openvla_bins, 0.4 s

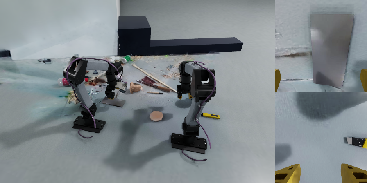R 310 39 1156, 13 76 64, 99 -7 -12, 45. L -161 12 1264, 10 71 70, -28 69 -67, 93. Camera 850, -1 -80 -60

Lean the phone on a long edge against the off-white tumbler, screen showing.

128 128 128 128 128 128 124 129 127 129 129 129 128 255
